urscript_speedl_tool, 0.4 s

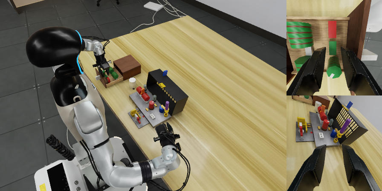R 88 670 406, -5 32 95, 90 -41 18, 27. L -218 741 789, 15 97 -21, -83 0 -56, 24. Camera 790, 0 76 65, 100 0 0

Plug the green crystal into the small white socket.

speedl(in_tool([0.000, 0.000, 0.000, 0.00, 0.00, 0.00]), a=5) # right
rq_move(165) # right
speedl(in_tool([0.001, -0.004, 0.025, 0.01, 0.00, 0.00]), a=5) # left
rq_move(190) # left
